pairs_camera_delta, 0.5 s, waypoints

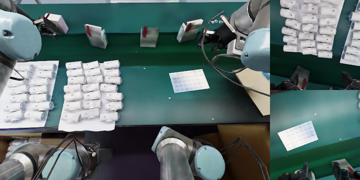R 276 -163 515, -7 7 99, -98 -21 -5, 53. L -342 -190 506, 1 7 100, -98 21 -1, 87. Camera 783, 1 -38 -92

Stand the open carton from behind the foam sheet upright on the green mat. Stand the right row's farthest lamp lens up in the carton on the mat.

R: position x=-135 y=-26 z=+133 rotation rx=-22.3 ry=-7.6 rz=+27.6 grip=+1 | L: position x=-9 y=-105 z=+148 rotation rx=-20.3 ry=+7.2 rz=-26.7
